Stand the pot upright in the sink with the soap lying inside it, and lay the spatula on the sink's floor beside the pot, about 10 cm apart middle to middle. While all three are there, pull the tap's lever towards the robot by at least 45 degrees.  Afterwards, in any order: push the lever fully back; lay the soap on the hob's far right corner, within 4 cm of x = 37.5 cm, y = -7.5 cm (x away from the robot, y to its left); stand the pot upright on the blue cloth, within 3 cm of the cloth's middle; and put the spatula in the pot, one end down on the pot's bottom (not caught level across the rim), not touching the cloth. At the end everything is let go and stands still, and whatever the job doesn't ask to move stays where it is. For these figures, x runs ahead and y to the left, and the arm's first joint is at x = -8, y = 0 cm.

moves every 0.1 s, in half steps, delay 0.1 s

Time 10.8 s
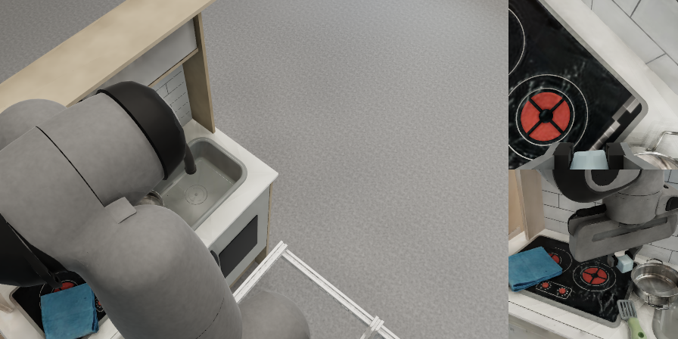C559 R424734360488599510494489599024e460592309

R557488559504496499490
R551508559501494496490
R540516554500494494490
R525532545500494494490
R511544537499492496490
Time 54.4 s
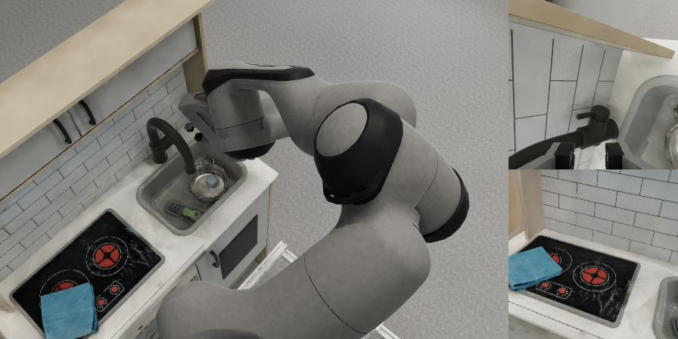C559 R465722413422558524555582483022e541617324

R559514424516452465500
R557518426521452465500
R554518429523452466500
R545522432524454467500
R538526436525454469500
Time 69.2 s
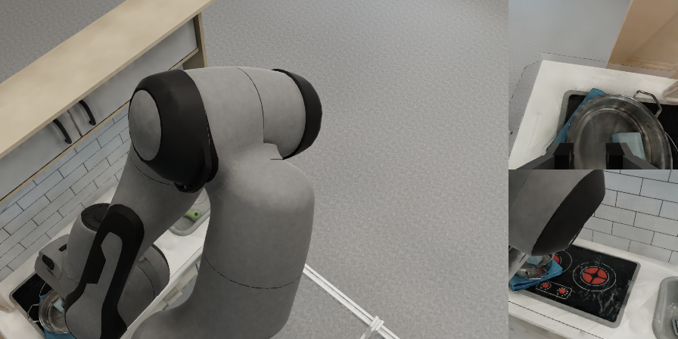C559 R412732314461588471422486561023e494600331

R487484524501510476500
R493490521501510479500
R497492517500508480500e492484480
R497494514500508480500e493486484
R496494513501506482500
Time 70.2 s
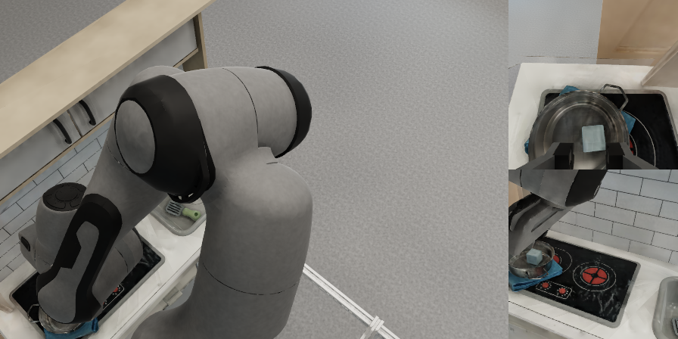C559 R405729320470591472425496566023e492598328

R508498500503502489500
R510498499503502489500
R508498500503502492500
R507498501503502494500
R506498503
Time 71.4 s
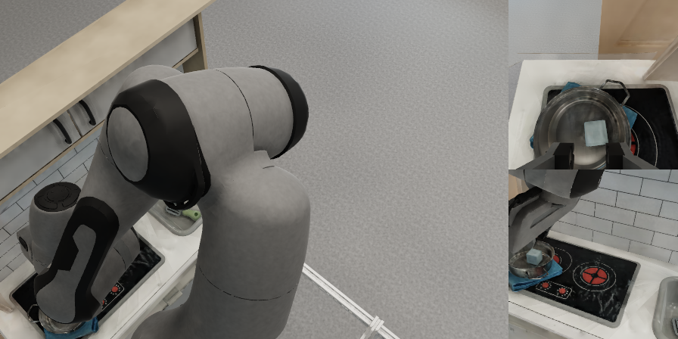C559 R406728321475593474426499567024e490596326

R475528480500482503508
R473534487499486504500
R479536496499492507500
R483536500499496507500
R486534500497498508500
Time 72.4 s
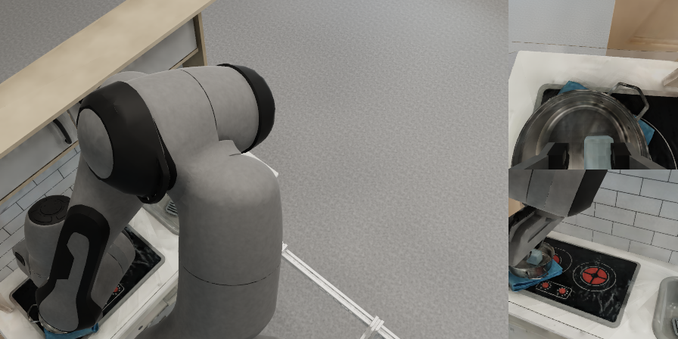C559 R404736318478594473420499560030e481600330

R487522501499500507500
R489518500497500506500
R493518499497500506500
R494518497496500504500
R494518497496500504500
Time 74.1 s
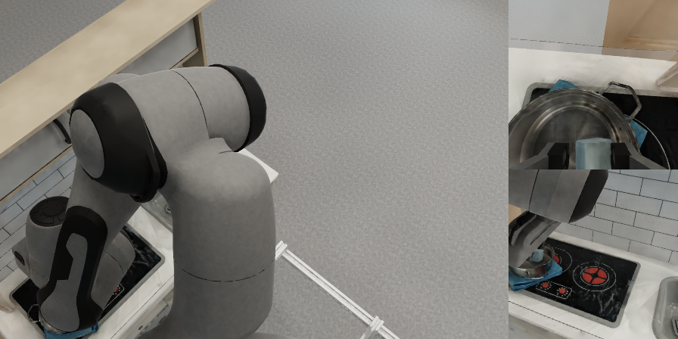C559 R402738319476593474421497561030e479601331

R501512493
R499508496
R499508496
R500506497
R500506497
R501500496
R503494497
R508492494
R513492490
R518490487
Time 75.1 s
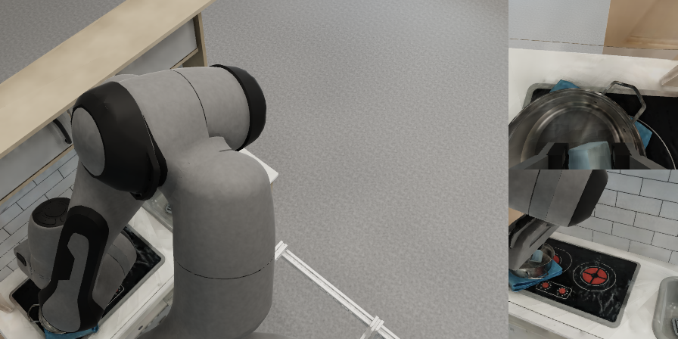C559 R403738318476593473421497561031e479602332

R520490486
R521480490
R520470494
R521456504
R524446513
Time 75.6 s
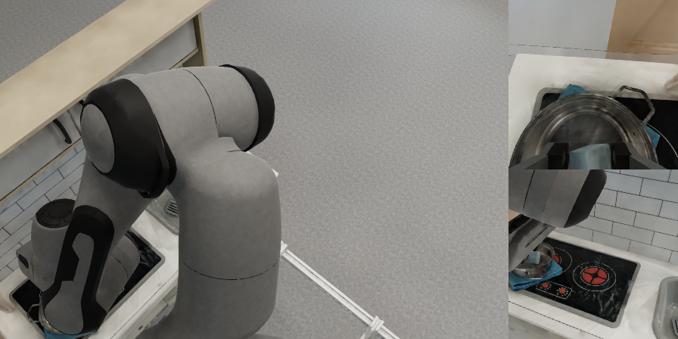C559 R404737316475592471421498561031e481602332

R523456514
R521470510506496497500
R518484504504496496500
R514490500504496496500
R511492500504496496500
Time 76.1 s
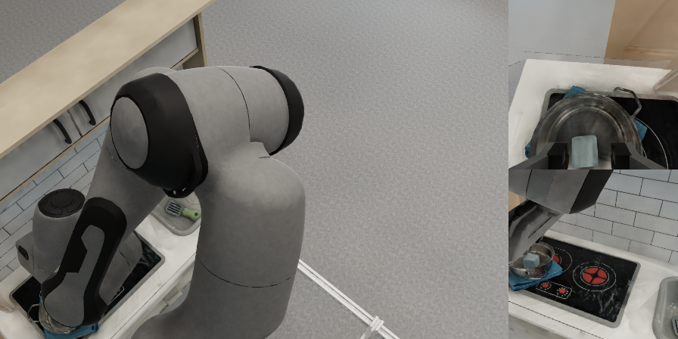C559 R405732318473592471421497561031e490599331

R513492501504496496500
R511492503
R510494504
R506498503
hold
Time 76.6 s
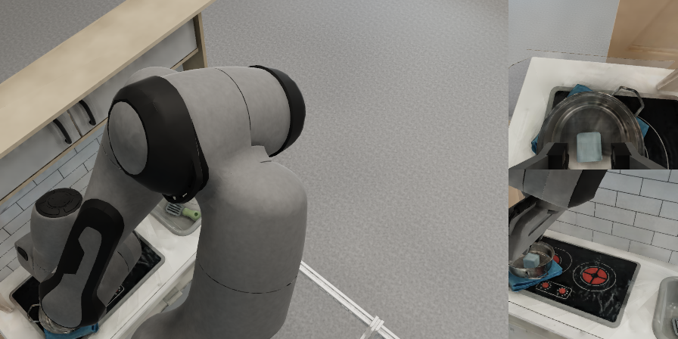C559 R407730318475593471420497560031e490598329

hold
hold
hold
hold
hold
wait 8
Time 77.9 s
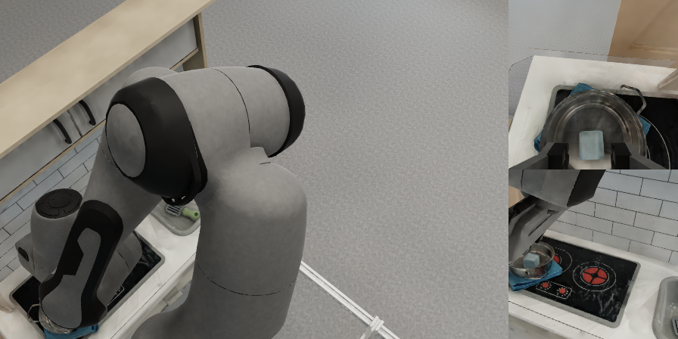C559 R407730318476593472420497560031e490597328

hold
hold
hold
hold
hold
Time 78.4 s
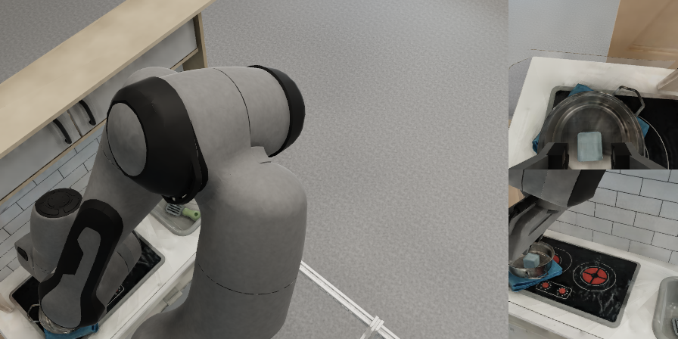C559 R407730318476593472420497560031e489598328

hold
R501516501497500494509
R503528503496500490509
R501534501494498489506
R499526501494498492500
R496522499497498494500
R496520496
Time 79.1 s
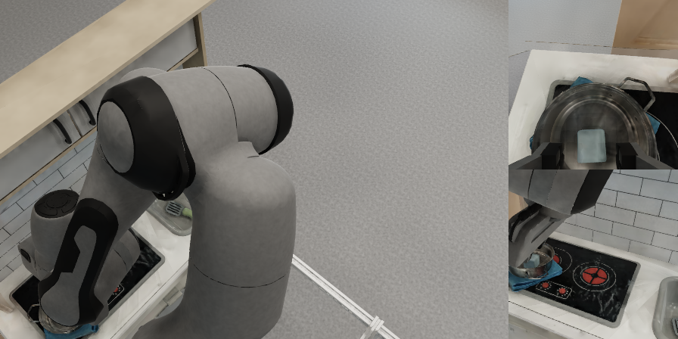C559 R407735318480593470419502559038e486600330

R496520496
R494518494
R493516496
R490516496
R492512497
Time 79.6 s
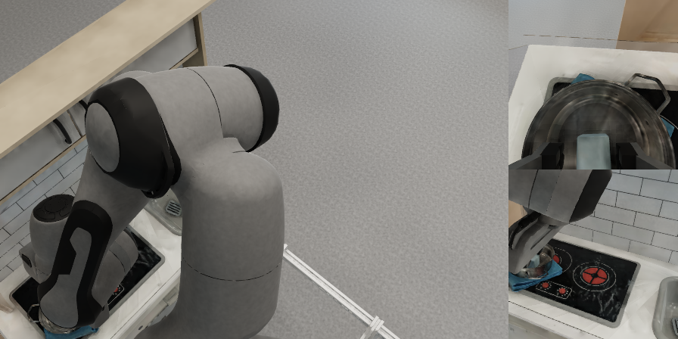C559 R407739317482593469419504558038e483602332

R493506499
R494500500
R493498501
R494496503
R494496503
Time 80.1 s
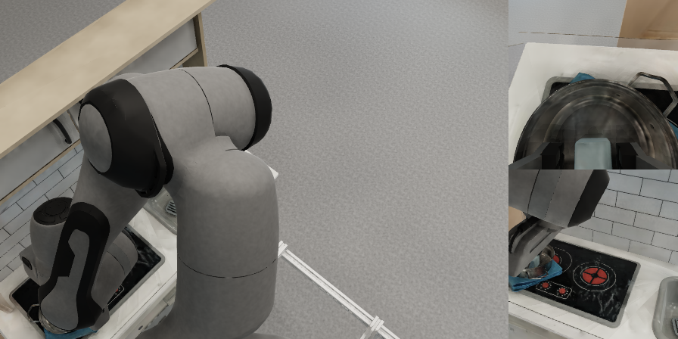C559 R407740316482593468419504558038e481603333

R496498501
hold
hold
R499500499499502501462
R500500500500502500462
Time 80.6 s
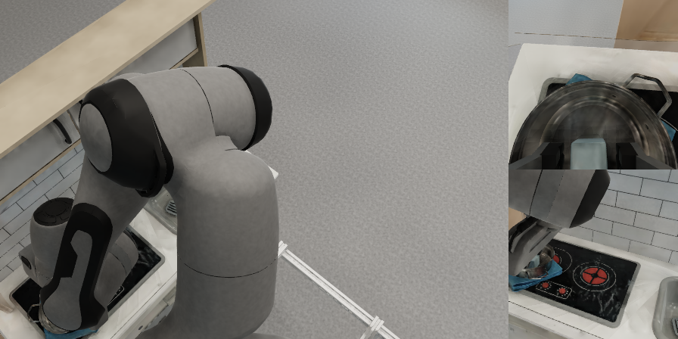C559 R406740317481593469419503559031e481603333

R500500500500500500477
R501500499500500500478
R501500499500500500478
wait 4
R501478499
R501458499
R506434511500508500490
R516420524500516497490
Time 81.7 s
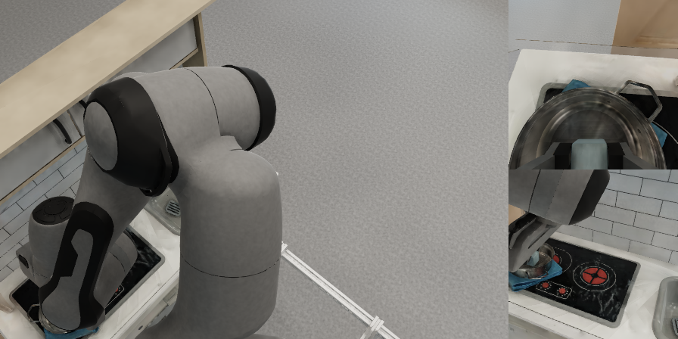C559 R404737317479593469420501560023e483602333

R528432545501530496490
R535450558503540492490
R540472562501546490490
R537484562500548492490
R533490561501550493490
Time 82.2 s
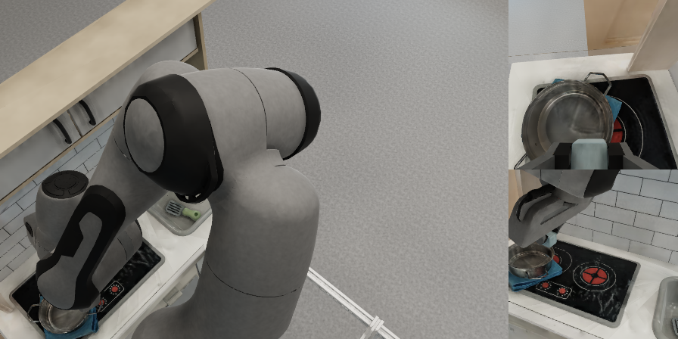C559 R406727327471592474435501576023e494597328

R531492562503550494490
R531496565503552494490
R531498568503552494490
R531502571503552494490
R528504571503552494490
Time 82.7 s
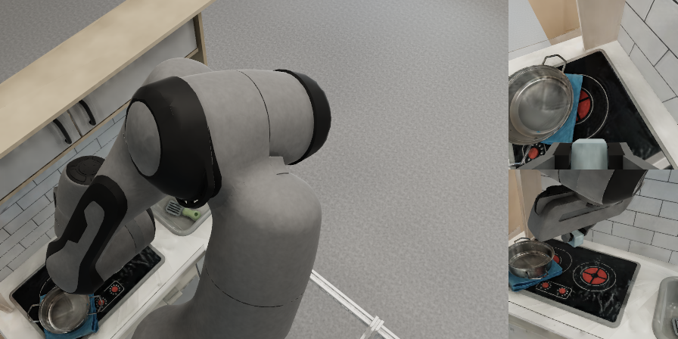C559 R410727340465592484462501593023e495595326

R524506572503552494490
R520506574503552494490
R517512574503552494490
R517516576504552496490
R514528565504544496490
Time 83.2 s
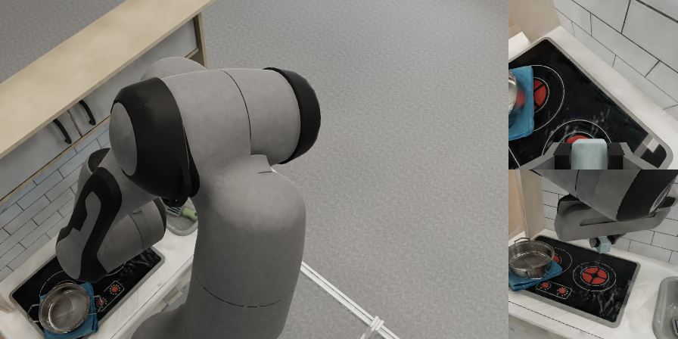C559 R415730353462593497495502600023e491596326

R510534552503536497490
R503536540501528499490
R499536530500522500490
R496528524500516500490
R494526517500510500490
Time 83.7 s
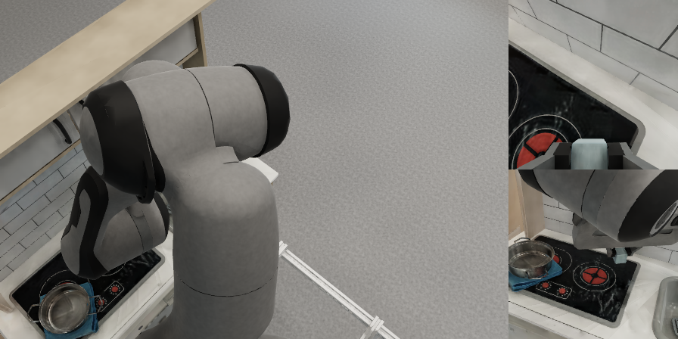C559 R418736361464593506515500599023e483599329

R493522513500506500490
R493522510
R494520508
R494520508
R494520508
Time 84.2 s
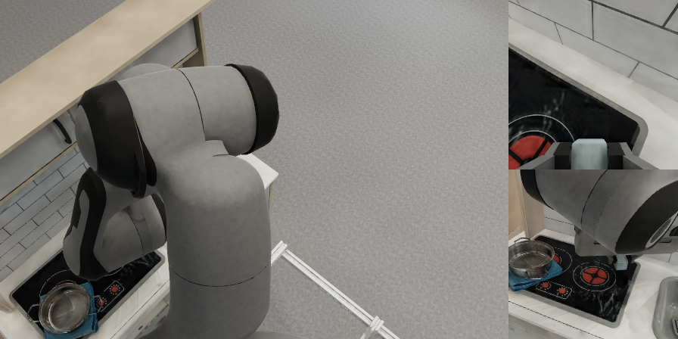C559 R418740362465593506518500598023e481602332

R493516507
R493510507
R493504507
R494500508
R494500508
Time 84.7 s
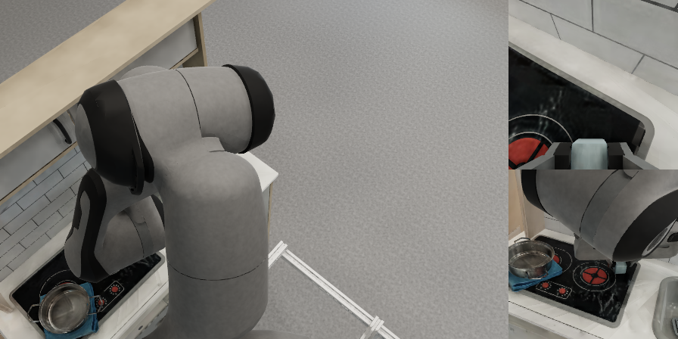C559 R418742362464593506518501598023e480604334

R496500507
R497500506
hold
hold
hold
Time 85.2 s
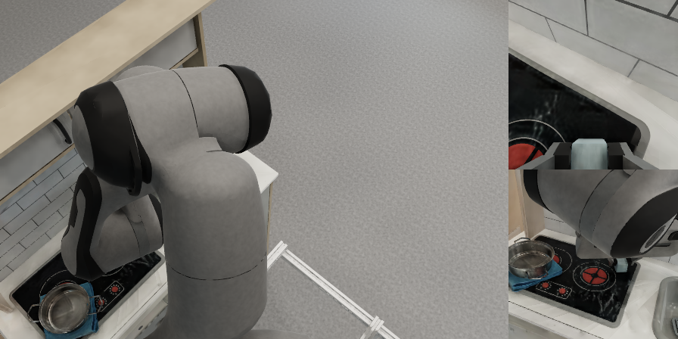C559 R417742363465593507519500598023e479604334

hold
hold
R501500499500500500515
R501500499500500500515
R501500499500500500514
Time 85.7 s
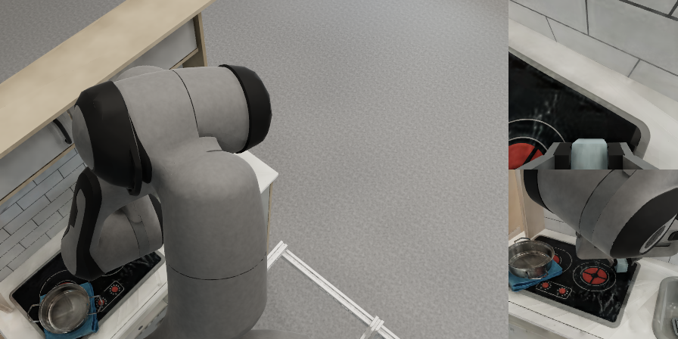C559 R417742363465593507519500598029e479604334

hold
hold
hold
hold
hold
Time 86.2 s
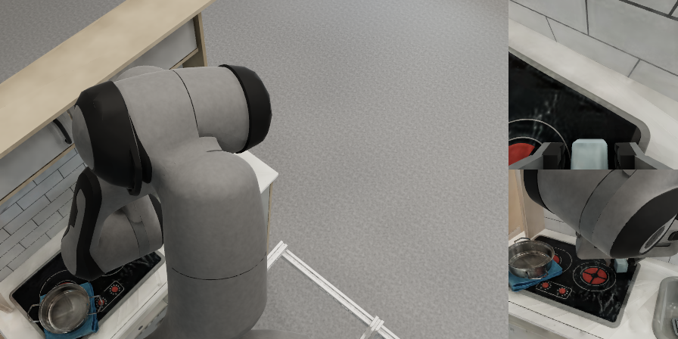C559 R417742363465593507519500598036e480604334

hold
R510480499
R518458496
R545448492496510504500
R572444487493516507500
R572456484493516504500
R583474482490520507500
R585488480489526508500
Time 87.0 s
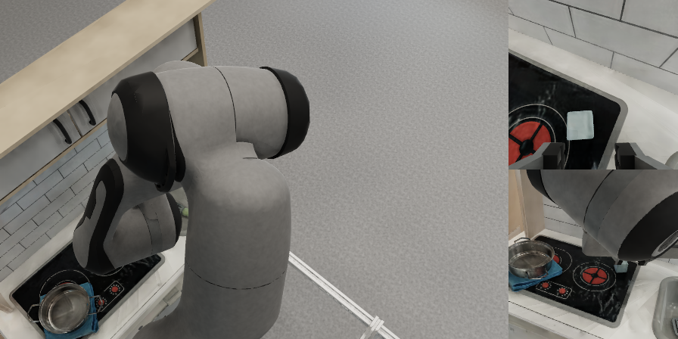C559 R425737364461592508526503596036e491601332

R579494480489526511500
R581502484487530516500
R579510489487532518500
R575514493486532520500
R571518506484526518500
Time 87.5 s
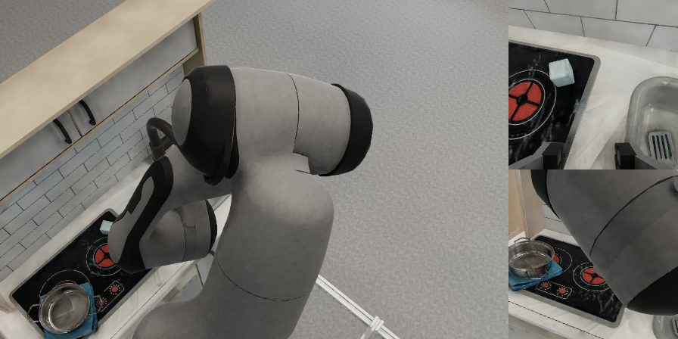C559 R443737364457590510542509590036e508602330

R565520520482520518500
R548516523484512516500
R538518538484502510500
R528520545486494506500
R521518549486490503500
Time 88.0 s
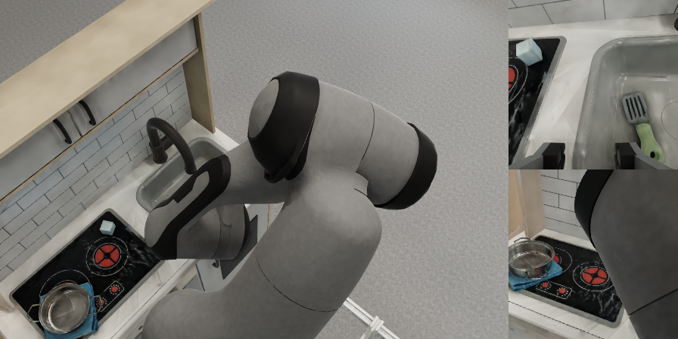C559 R456741368452587509551520584036e526608329

R516516547487488501500
R513512538489488503500
R507508524492490503500
R504506518493490501500
R504506516494490500500
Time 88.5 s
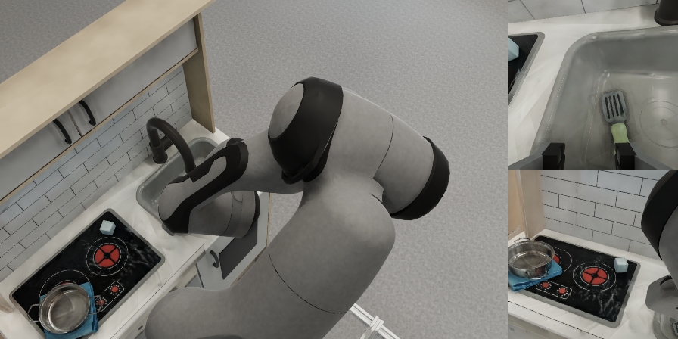C559 R460744375452587502548524584036e531612329

R504506516493490499500
R504506516493490499500
R506508517493490499500
R504508516493490499500
R504506513493492499500
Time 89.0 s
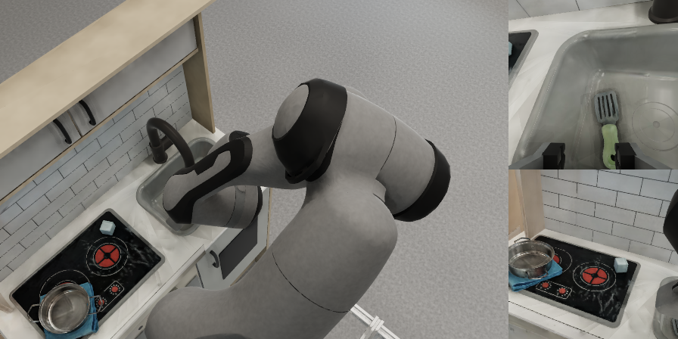C559 R461745378452588499546526585036e532614329

R503504508496492499500
R501504504496494499500
R500502500496494499500
R499502499496494499500
R500502497496494499500
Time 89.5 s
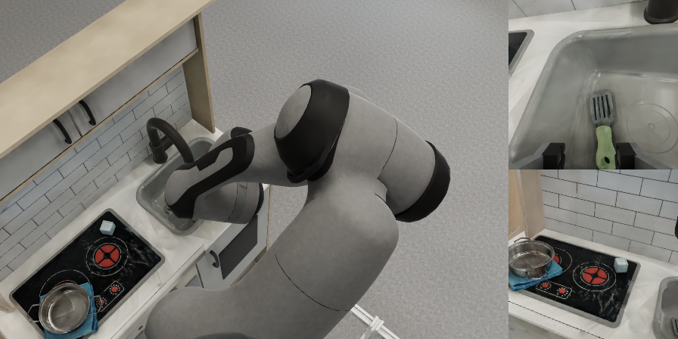C559 R462746380452587498545526585036e532615330

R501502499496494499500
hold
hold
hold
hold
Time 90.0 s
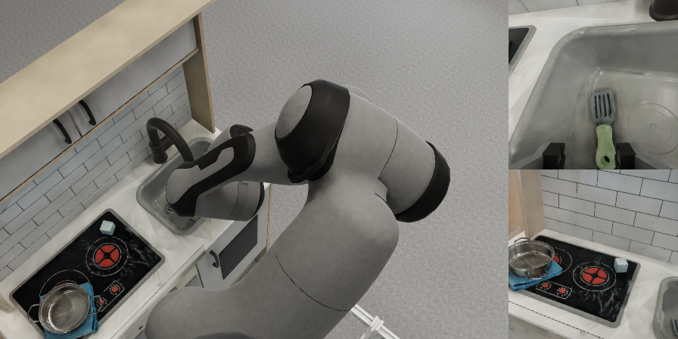C559 R462746380452588495542527587036e532615330

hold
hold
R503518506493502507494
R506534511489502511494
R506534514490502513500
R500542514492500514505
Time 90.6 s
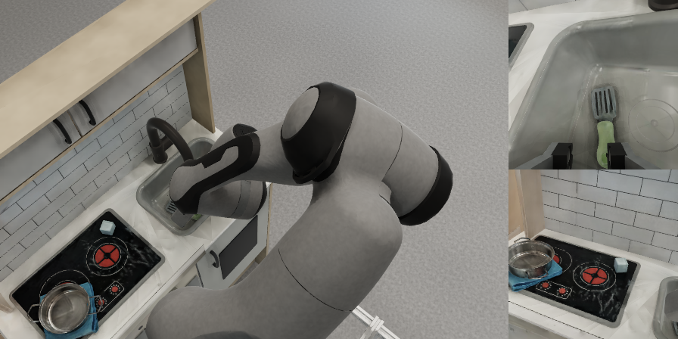C559 R463748380451587492542531585027e534618330

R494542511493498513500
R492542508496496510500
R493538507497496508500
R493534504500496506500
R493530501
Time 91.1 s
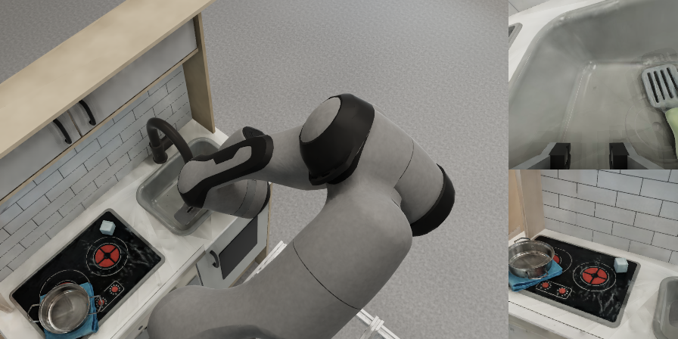C559 R462754382445583489541539582028e539626332

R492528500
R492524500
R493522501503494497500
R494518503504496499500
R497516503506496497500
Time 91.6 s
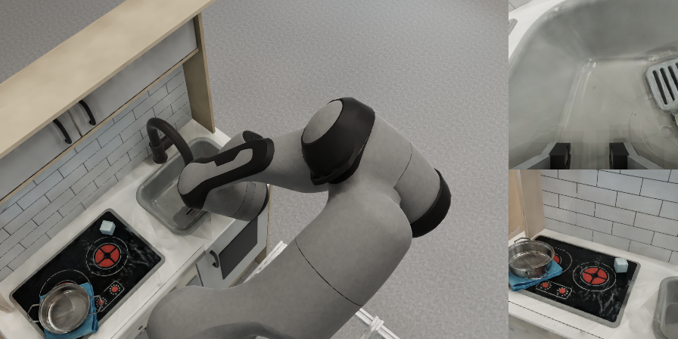C559 R460757381444582487540541582028e540630333

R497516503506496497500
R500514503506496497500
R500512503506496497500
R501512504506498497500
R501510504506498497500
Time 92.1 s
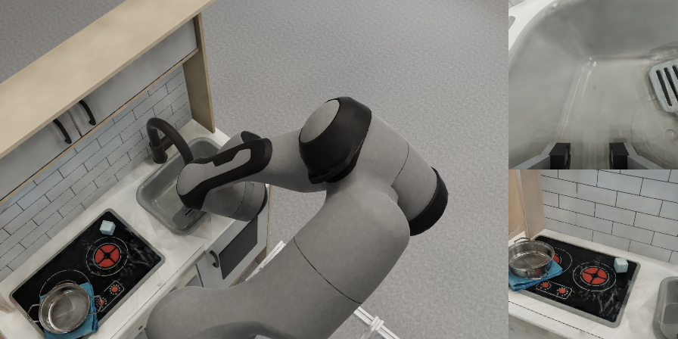C559 R460758381444582487540541582028e539631334

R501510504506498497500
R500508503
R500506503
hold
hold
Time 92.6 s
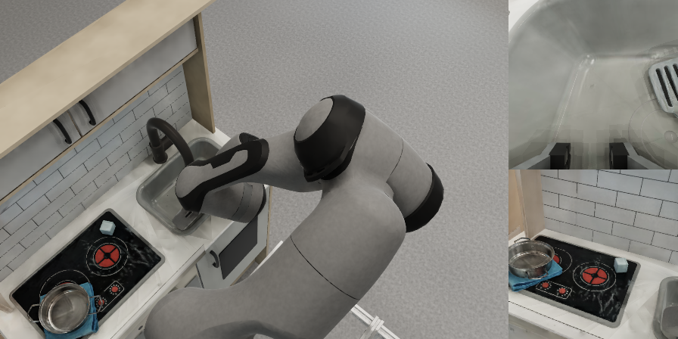C559 R460759381445583488540539583028e538631335

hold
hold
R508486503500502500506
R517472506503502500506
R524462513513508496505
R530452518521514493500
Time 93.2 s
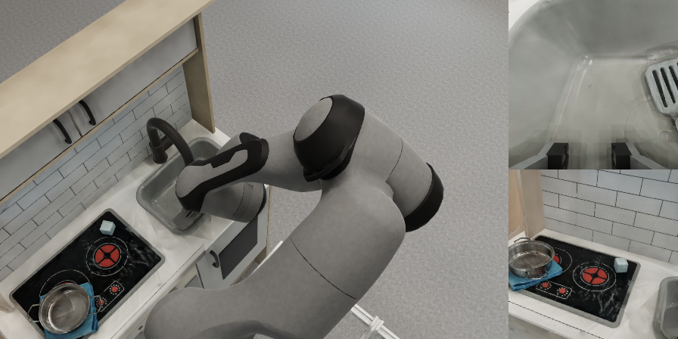C559 R461759383445583490540537584031e538630335

R528452517528520489500
R525456511533522484500
R521466504528522483500
R516472501523522483500
R508474503518520484500
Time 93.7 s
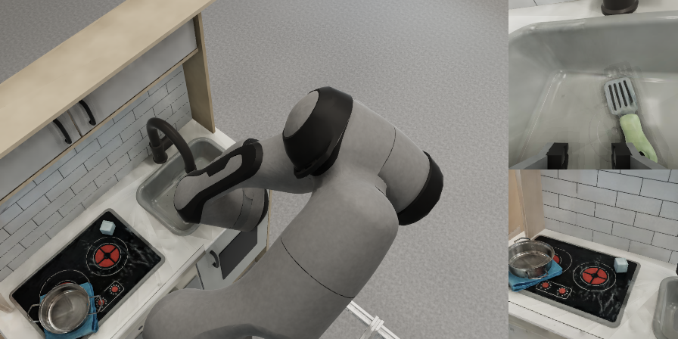C559 R465754389450586514551516584031e534625335

R507476501513518487500
R507478501511518489500
R508480503511518489500
R511480503511518489500
R507484499507514493500
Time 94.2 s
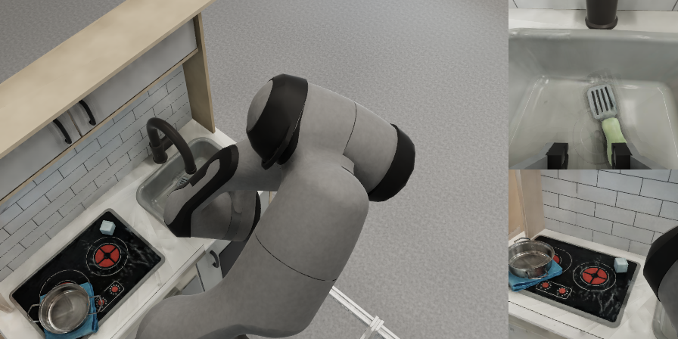C559 R466752392458586529559501581031e524621339

R504484493501512496500
R503486489499510499500
R504488487496508499500
R504488487494508500500
R503490489494508500500
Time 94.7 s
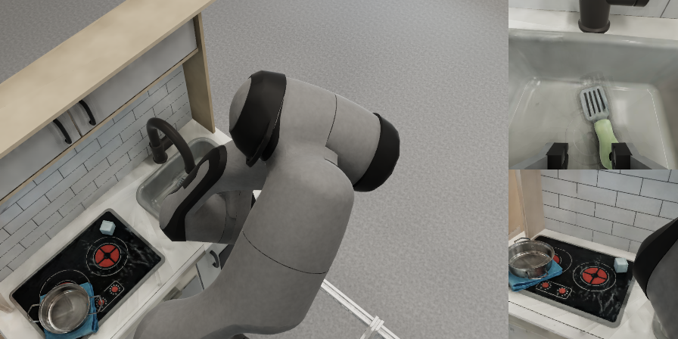C559 R467751393462586533561496579031e519620341

R501490490496506501500
R500492492
R500496494
hold
hold
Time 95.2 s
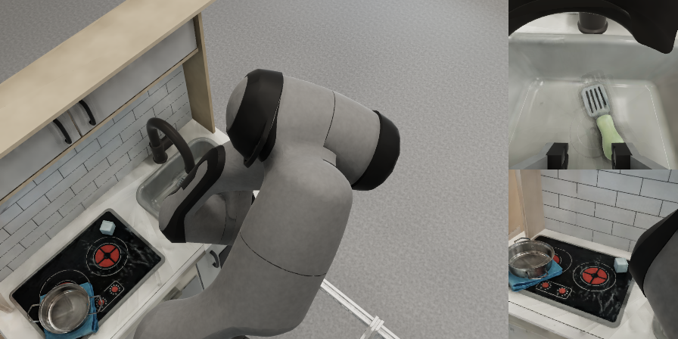C559 R467750391463587533564498577031e519618340

hold
hold
hold
hold
hold
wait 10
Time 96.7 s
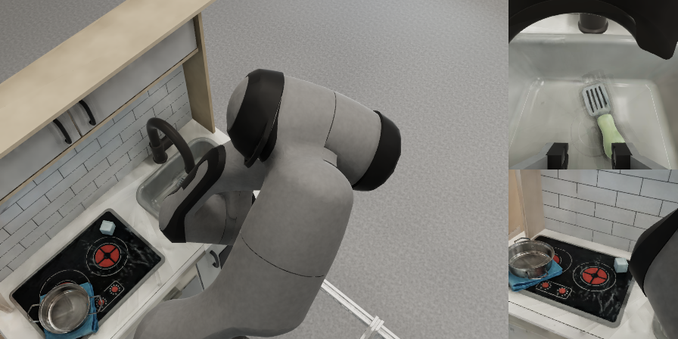C559 R467750391463587533564498577031e519618339

R496508504501498501540
R494512506501498501540
R492520506503498503533
R490524507504498501511
R489528508506498503500
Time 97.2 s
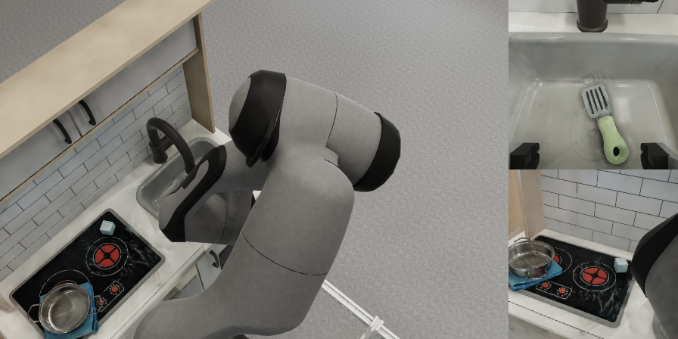C559 R467751392462586532564500577075e519619340

R489530511506498503500
R487530513507498501500
R489528514508498500500
R490524513507498499500
R492522511507498499500
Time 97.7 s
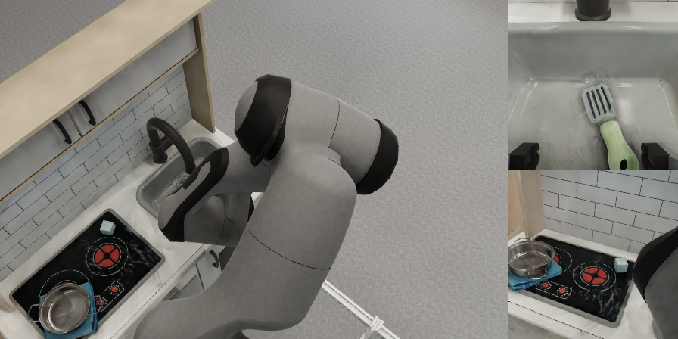C559 R464756393459586532564501577075e521625343

R493522510507498496500
R496518510507498496500
R497516508507498496500
R499516507507500496500
R500512506507500496500
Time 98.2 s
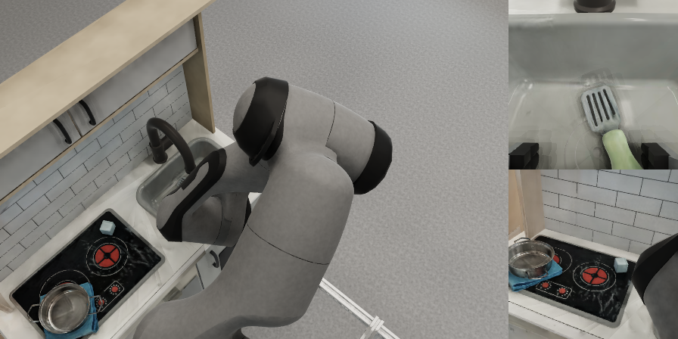C559 R463759394459585532563502577075e520628345

R501510504507500496500
R503506503507500496500
R506504503507498496500
R506504503506498494500
R506504503506498494500
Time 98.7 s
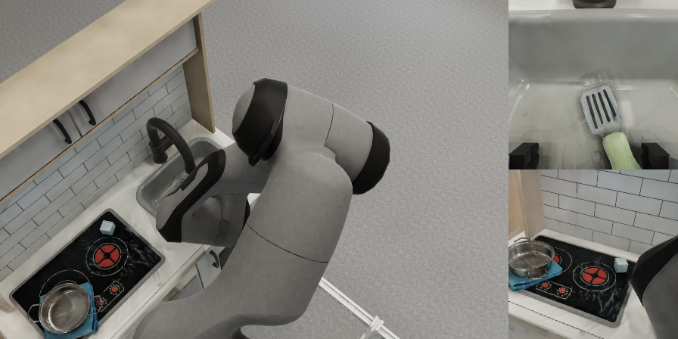C559 R462760394459585533564501577075e520629345

R504502501
hold
hold
hold
hold
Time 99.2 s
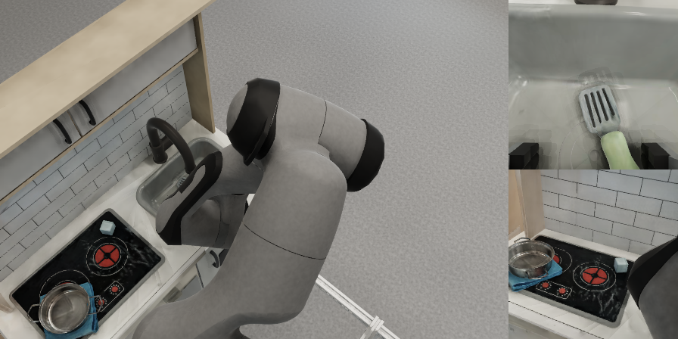C559 R463760395460585534563498578075e518630346

hold
hold
hold
hold
R500498500499500501460
R499498499499500501460
